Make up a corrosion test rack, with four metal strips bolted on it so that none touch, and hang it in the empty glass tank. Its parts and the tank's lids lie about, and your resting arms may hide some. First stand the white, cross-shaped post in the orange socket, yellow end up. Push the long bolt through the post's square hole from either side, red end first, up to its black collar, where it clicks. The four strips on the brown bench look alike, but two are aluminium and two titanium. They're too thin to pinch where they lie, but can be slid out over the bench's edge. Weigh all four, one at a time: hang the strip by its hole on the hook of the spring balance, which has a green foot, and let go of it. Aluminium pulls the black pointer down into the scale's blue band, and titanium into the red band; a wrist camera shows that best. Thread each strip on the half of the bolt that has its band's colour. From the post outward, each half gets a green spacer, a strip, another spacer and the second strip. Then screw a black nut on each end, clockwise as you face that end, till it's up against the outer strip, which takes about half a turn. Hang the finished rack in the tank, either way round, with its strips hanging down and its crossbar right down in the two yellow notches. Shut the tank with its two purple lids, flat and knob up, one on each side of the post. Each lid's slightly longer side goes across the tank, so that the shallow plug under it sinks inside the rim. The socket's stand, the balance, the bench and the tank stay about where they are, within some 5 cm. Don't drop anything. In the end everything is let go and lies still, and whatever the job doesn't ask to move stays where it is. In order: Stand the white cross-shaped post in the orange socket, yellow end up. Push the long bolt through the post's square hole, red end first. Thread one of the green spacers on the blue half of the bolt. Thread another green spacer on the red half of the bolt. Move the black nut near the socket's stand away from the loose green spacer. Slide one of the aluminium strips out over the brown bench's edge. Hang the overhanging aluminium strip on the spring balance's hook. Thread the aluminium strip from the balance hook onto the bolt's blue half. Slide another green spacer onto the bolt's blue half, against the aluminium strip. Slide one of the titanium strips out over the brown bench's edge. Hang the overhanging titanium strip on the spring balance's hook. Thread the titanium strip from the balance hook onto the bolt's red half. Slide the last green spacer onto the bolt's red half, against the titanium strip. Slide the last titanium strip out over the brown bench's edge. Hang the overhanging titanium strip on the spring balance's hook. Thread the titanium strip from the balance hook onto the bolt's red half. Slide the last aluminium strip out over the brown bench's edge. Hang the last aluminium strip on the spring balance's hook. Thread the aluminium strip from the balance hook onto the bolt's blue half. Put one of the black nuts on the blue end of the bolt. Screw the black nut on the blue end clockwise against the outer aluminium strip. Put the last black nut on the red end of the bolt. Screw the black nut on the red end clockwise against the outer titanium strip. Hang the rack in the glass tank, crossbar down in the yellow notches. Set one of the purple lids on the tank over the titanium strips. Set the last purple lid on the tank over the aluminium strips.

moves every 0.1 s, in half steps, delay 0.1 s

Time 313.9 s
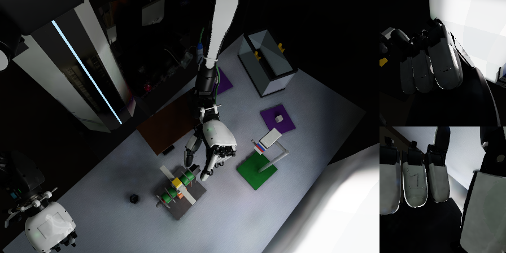C569 R408681243508599507440499580046 L505672280428507430563462432052

L504486504555500547500
L502488504553500547500
L500488504547502543500
L500488502540502538500
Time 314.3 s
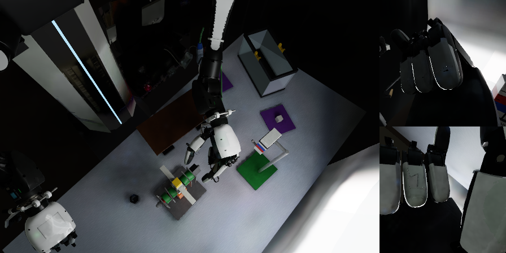C569 R408681243508599507440499580046 L505672281427509432568506427052

L502488500530502530500
L502486498519500525500
L506490498509498514500
L504488496500498506500
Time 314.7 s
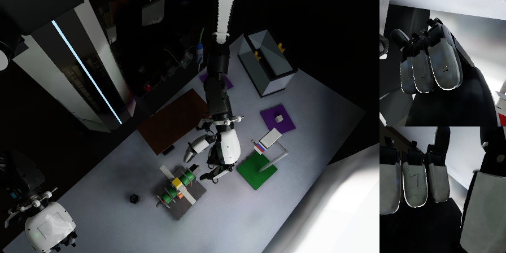C569 R408681243508599507440499580046 L505672281425509435564533431052

L502494498
L502494498
L502496500
L502496500
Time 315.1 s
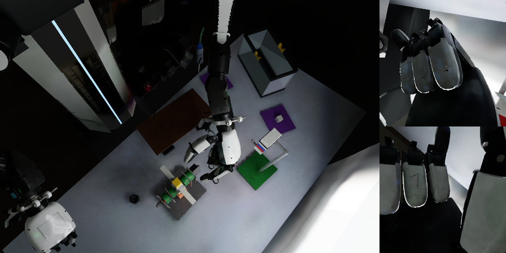C569 R408681243508599507440499580046 L505671281425508434564534431052

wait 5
L498500498
L496500494500502502500
L496500496500502502476
L500502498500500500476
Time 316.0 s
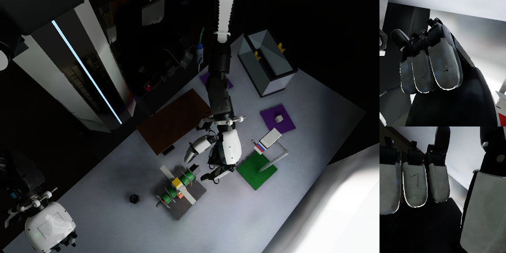C569 R408681243508599507440499580046 L505670281424507435563534431049

L500502498500500500484
L498502498502500500494
hold
hold
